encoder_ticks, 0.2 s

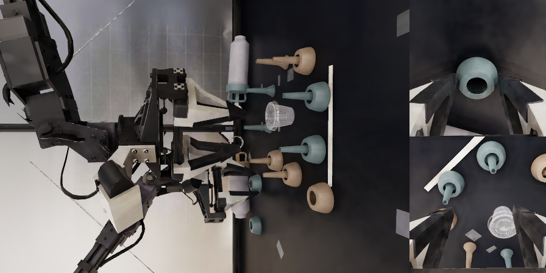R joints -5 25 -11 -1 76 -51, 39 9 112, 0 -1 -100, 68 73 -1, 54. L joints 36 26 7 0 58 96, 256 115 20, -1 1 -100, -50 87 2, 36. Camera -311 7 198, 99 2 -14, -14 0 -99
1993,2336,1925,2040,2918,1469,54,2458,2344,2128,2050,2706,3141,36

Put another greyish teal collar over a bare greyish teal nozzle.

2015,2421,1794,2040,2957,1422,54,2448,2327,2086,2047,2753,3097,26
